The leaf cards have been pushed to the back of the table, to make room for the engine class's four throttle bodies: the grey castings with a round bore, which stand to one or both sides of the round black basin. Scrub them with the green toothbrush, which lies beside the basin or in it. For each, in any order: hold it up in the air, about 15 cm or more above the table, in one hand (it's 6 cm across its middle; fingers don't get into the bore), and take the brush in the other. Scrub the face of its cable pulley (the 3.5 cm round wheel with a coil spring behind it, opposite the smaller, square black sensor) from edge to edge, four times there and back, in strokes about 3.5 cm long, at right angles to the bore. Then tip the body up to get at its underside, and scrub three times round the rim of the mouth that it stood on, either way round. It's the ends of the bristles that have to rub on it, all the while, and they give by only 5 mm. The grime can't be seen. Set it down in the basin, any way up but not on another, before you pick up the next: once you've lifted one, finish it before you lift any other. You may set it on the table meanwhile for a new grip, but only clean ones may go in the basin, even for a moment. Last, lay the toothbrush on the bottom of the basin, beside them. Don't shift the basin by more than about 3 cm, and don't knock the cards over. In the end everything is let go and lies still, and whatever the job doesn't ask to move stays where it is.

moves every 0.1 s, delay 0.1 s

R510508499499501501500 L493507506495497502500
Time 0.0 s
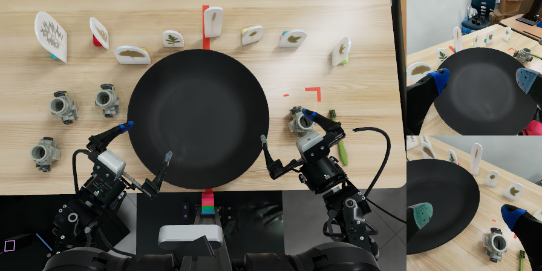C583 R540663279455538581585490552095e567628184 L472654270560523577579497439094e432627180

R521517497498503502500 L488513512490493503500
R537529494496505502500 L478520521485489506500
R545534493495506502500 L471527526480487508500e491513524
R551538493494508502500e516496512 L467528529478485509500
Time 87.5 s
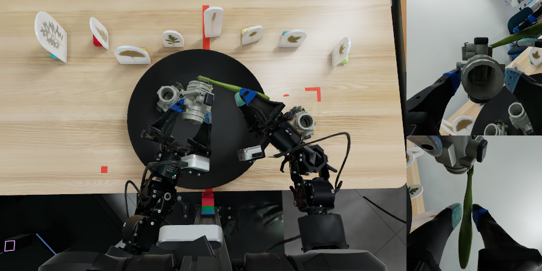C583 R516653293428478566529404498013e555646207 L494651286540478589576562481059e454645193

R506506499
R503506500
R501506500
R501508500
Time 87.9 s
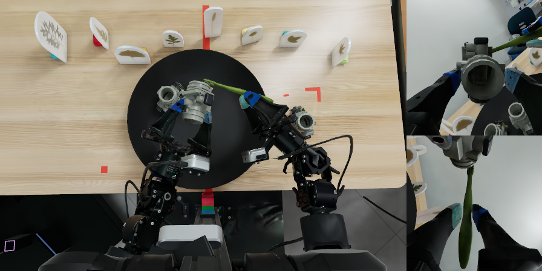C583 R518656292429479567528404499013e555646207 L494651286540478589576562481059e454645193

R501507500
R501507500
R500505501
R500502501
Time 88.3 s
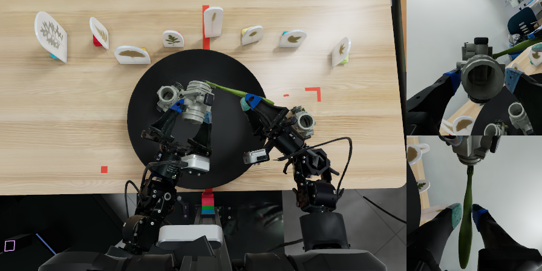C583 R518658292429479567528404499013e555646208 L494651286540478589576562481059e454645192

hold
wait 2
R501500506 L498503500493500502490
R502500512 L495506501487501503490
R504500517499501502490 L492508500481503504490
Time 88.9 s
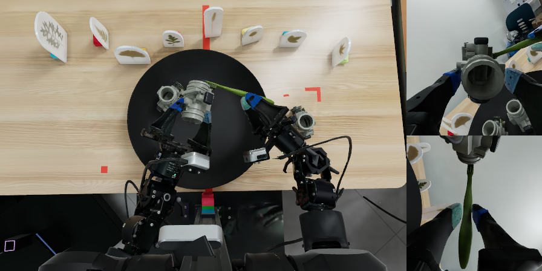C583 R519659294428479566527404499013e555646210 L494653287541488590575561474059e453644192

R506501520498502502490 L488511501476503504490
R508502515494504505490 L487510500474503505490
R510501509492506508490 L487510500473503506490e487500506
R511503503490508509490 L486509500474503506490e492504513
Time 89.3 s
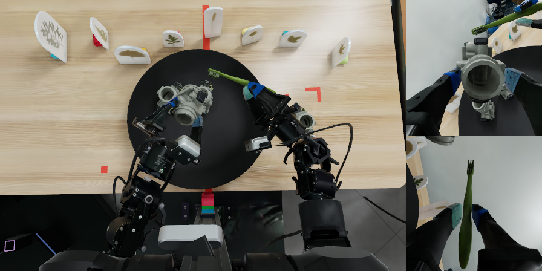C583 R520659299432479570533406504013e554647212 L489660286544528585570549448059e450644192

R512504500489509509490 L486507501475503507490
R512505497488509510490 L486506500475502508490
R513504495488509511490 L487506499474501508490
R513504493487510511490 L486507497474500508490e491507540
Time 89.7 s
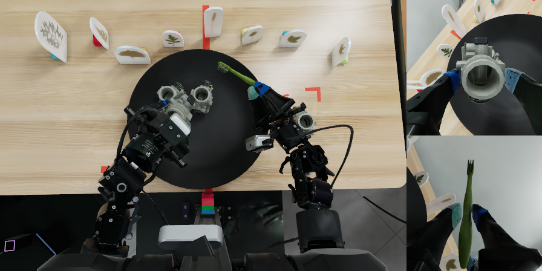C583 R525661298443482580547413514013e552647207 L483665284541565564564529429059e448646201

R514505492486510511490 L486509495475500509490e480502543
R514505490486511512490 L484522491474501512490
R515505489484512513490 L485532489473500511490
R514505488485511513490 L487547491478499510490e488496520
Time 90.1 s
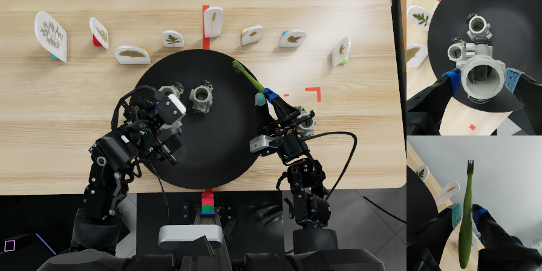C583 R530663295458493591564427524013e549645198 L477672281531589534563508423059e445647214

R514504489486510512490 L491559493482499508490e487495512
R511504492489508508490 L493558493489501505490
R507502494494505505490e505494491 L495550497497501502490
R505502496496503504490e509495494 L498537497
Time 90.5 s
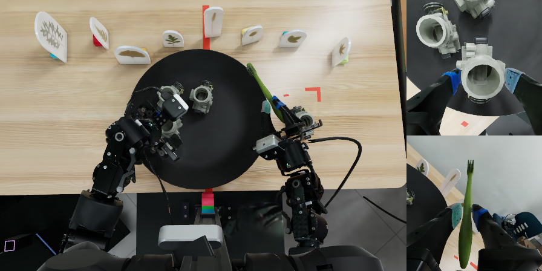C583 R534663292470501595576440525013e547643192 L475692281526593524565502424059e442647218

R503503496496502502490 L497532492497501501490e492497502
R502502498496502502490 L500523493497501500490e491496504
R502502498497502502490 L497516497
R502501499 L496508500499500502515
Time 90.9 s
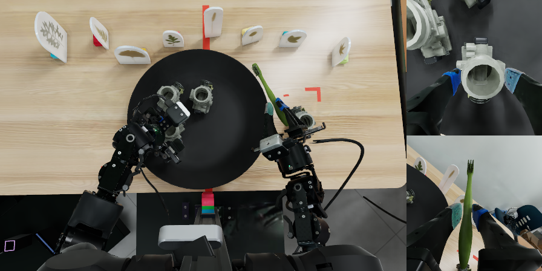C583 R535664291471504596577442526013e548642191 L476701279526594522564500423059e441646218

R502502499e505499499 L497504499499501501515
R501502499e505499500 L496504498499501501512
R500502499 L496505496
L496505495498501502500
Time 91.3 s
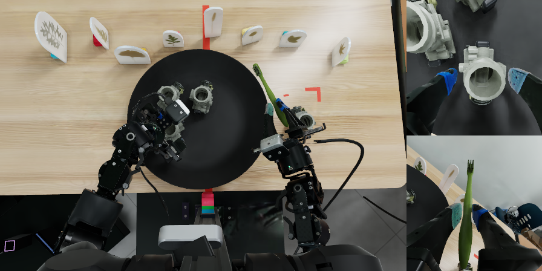C583 R535664291472504596578443526013e549642190 L476701280527593524564501423072e441646219

L495505495498501502500
L496504496
L497503497
L498502498
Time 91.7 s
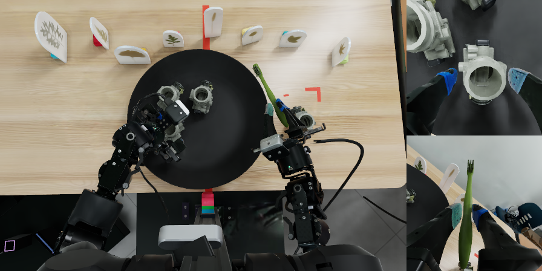C583 R535664291472505596578443526013e549642190 L476701280527594523564501423072e441646219

L499501498
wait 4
R496504499496502503490 L500488500
R492507499492505506490 L500476500
R484511497488507511490 L502461503502499498500
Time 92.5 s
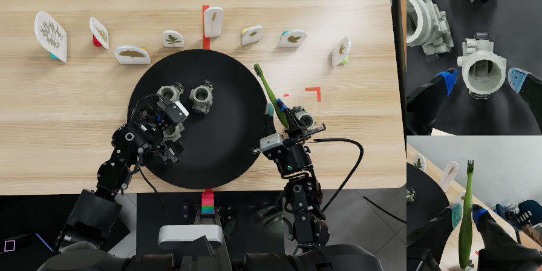C583 R535666291476510597581447526013e547642190 L475698278525595520563500422072e440645219

R479513496485509515490 L501453503503498498500
R476515496482511517490e486499497 L498460505506494496500e485493498
R475516496481512517490e489500500 L497470506509491494500e483492492
R474517496482511516490 L494480504510489494500
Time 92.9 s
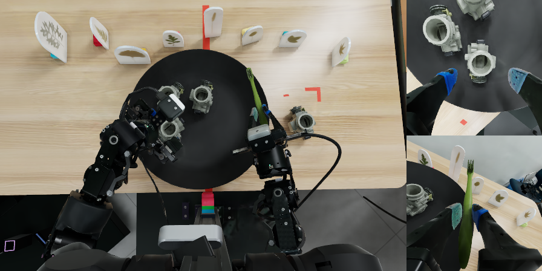C583 R527673289487531594594473522013e539642188 L473683280526592529568503427072e437644217

R474519497481512517490 L497484502510488493500
R475522497481512517490e482505511 L494489503511485492500
R476524499482512517490e489507515 L494491504512484491500
R476534499483512513490 L492496503513482490487
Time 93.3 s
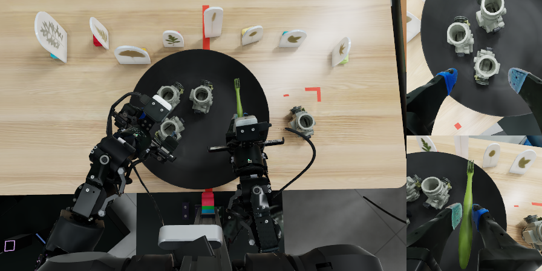C583 R518684286493556583600501507013e532643191 L471679281528583548582506443072e435643208

R475541500484514511490 L492497504514481489487
R483541501490507506490 L493500501510485492479
R492536502497501501490 L495500501507489494485
R499529501e512506515 L497499502505492495479
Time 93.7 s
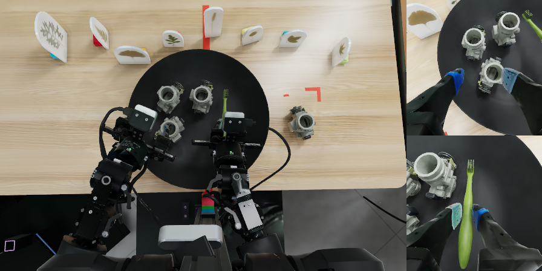C583 R510699285496567574599511495013e531646199 L469678282525570567592504461047e437642198

R501523501e514506514 L496500501504494496485
R501515503 L496500501504495498493
R499511503 L496501500502495499500
R499506502500499500515 L499501500501497498500
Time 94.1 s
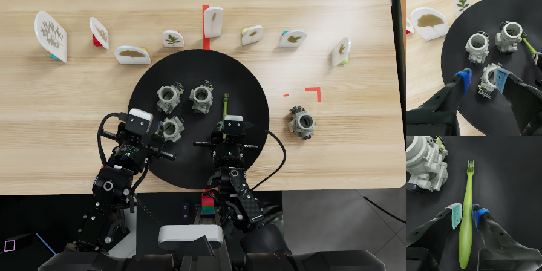C583 R512706286498566575599510494013e534647203 L468678282523566571594503467033e439641195

R498503501499499501515e506502505
R499501501500500501511e506501504
R500499503
R500499502
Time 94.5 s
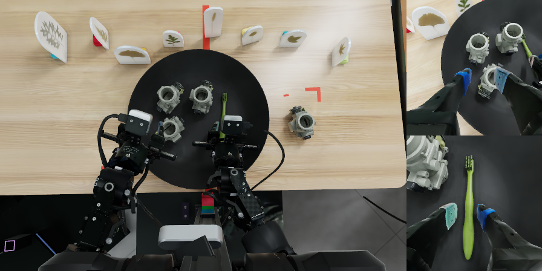C583 R511707285497567574599512494027e535648204 L468678283523565572595503468033e439641194

R500499502
R500499502
R500499502
hold
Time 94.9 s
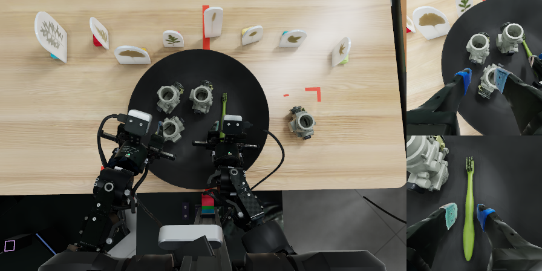C583 R511707286497567574599511494027e535648204 L468678283523565572595502468033e440641194

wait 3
R500486500 L504501499
R500472500 L508502498500501500500
R500452501 L514505497501502499500
R500442499e518498493 L518507496501502498500
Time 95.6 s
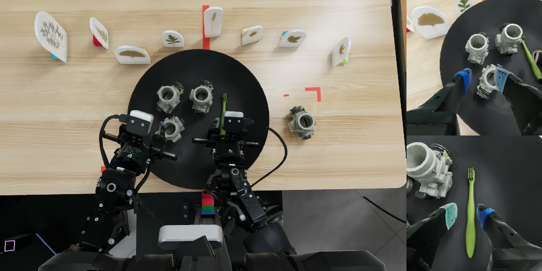C583 R511697286497568573599511493027e538647203 L470678283523564573595502468033e442642194

R514444500498496500500e528499499 L528511494501502498500
R527452501495492499500 L536514493
R550471501491490495525 L548519494501502498500
R562485501488487494525 L553522498
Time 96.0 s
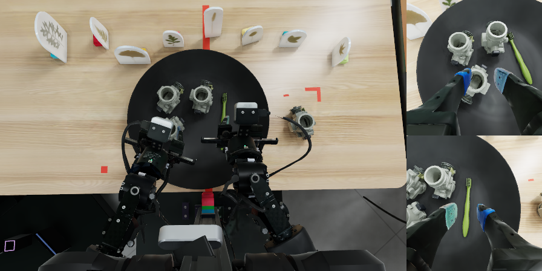C583 R521681285491575565600509504039e551646203 L483685280525563574595501467033e449644194

R570502500486487492537 L551524501500500499500
R569509500487487491526 L547525502
R567517497485487492512 L540527504500499500500
R565519497485488493500 L535528506e518507526
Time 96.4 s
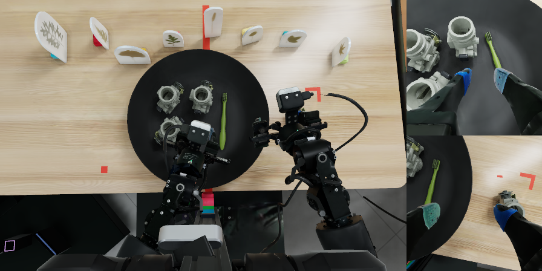C583 R546684284487589545597502524075e567640208 L502695281524562574595500469033e460648200

R551515499489492494500e517490513 L524521507500499501500e508506526
R536510499492495496500 L516514507
R515505499496498499500 L509506505
R507502499 L504501502
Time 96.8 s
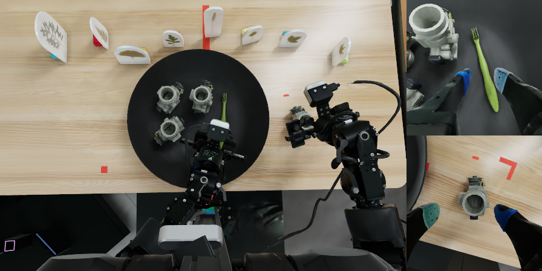C583 R562689284489594533595500532075e573637213 L509702283523563574596500471033e465649206

L501498502
L501498503
L501498503
L501498502
hold
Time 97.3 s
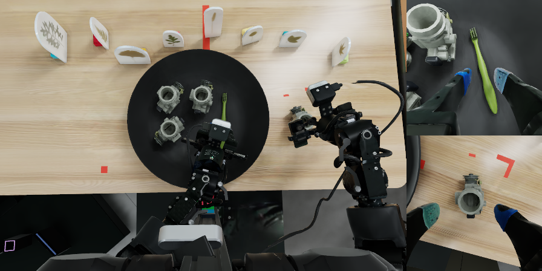C583 R562689284489594533595500532075e574636213 L509702283523563575596501471033e465649207

hold
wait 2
R500510500 L504503502498501501500
R500521501501501500500 L508507503495502502500
R499527500 L507512502495502502500
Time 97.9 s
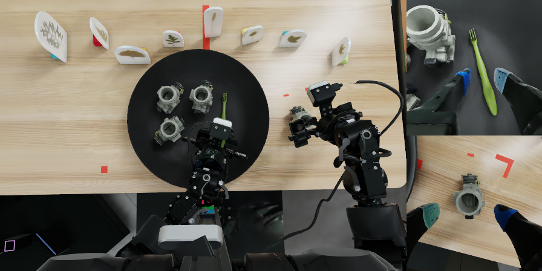C583 R563692284490594534595499531075e573637213 L511703284522565573595501470033e465649209

R498527499 L505515501497501501500e498501516
R499521500 L501517499e495501515
R499517500 L498514501
R499513501 L497513499
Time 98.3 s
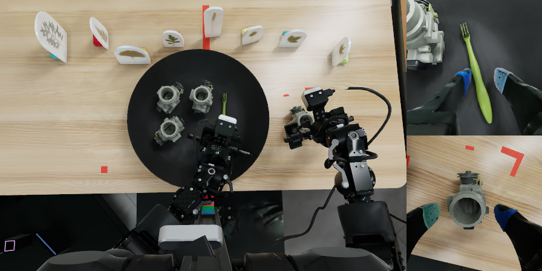C583 R563701284490594534595499531075e571639214 L512708285523566571595500469033e466650214

R499510500 L499511498
R499505501500500500460 L500505500500500500467
R499502501500500500460 L500502500499500500467e495500507
R499500502501500500460 L499502499499500500483e493501508
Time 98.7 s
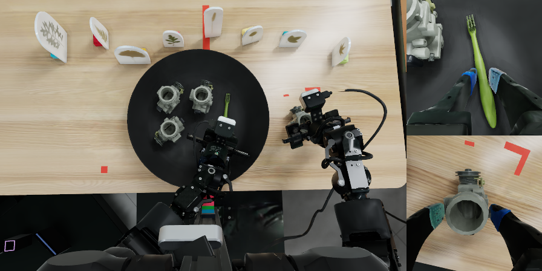C583 R562704284490594533595500531059e570639214 L513710285523567571595499469014e466650215

R499500502501500500460 L499502500500501501487
R499500501501500500460 L498502499500500501487
R499500501500500500460 L498502499500500501487
L499502499
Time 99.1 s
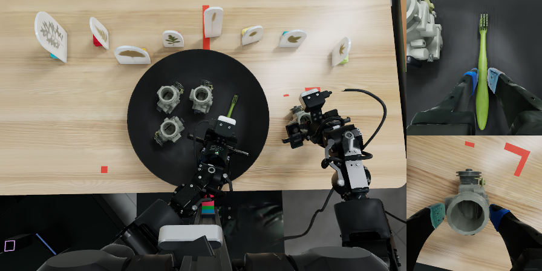C583 R562704284490594533595499531059e570639214 L513710285524567571595500468014e465650217

hold
L499502499
L499502499
L499501499
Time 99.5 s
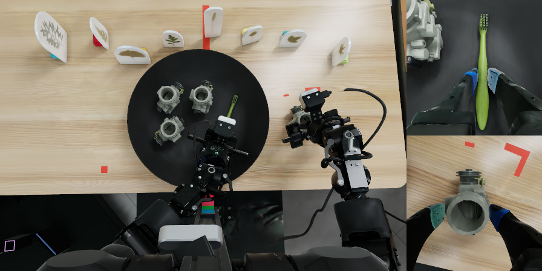C583 R562704284490594533595499531059e570639214 L513710285524566571595500468014e465650216

hold
L499502499
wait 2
R500487500 L499489499
R500475500 L499476499
R500456503 L501456501
R506443506503501499490 L507441502502501497490
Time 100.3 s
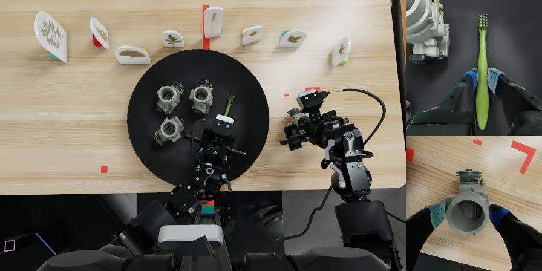C583 R561697282489595529595502532059e571638213 L510704284520570569595503469014e461650215

R499444507505500500490 L502445509512504497490
R493450505505499501490 L495455515521507498490
R488459503504500502490 L485474515525509502490
R488465504505500502490 L484482516528510503490e483497491
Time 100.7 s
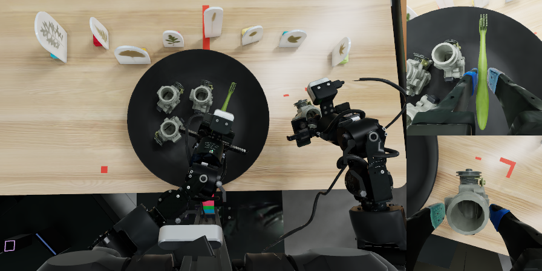C583 R558678282487594532595503531059e575635213 L507687289525552582593511464014e453649214

R484470505505500504490e513488503 L483488516528510504490e488497493
R484472506506501504490e515486504 L480494514526509505490
R483477505505501503490 L480493517526509508490
R479481504505500505490 L482491520527510509490
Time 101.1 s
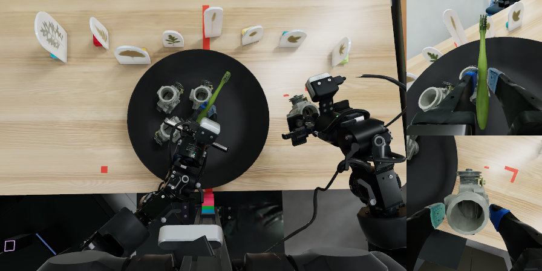C583 R551669283482591536595507529059e578632214 L499684295535521592585535460014e448648214

R477483505505501507490e504496505 L485483523528510510490
R474484505505501508490e505495506 L485482522526508512490
R474485505505501506490 L488474521525508515490
R471486505505502507490 L489470520524507517490
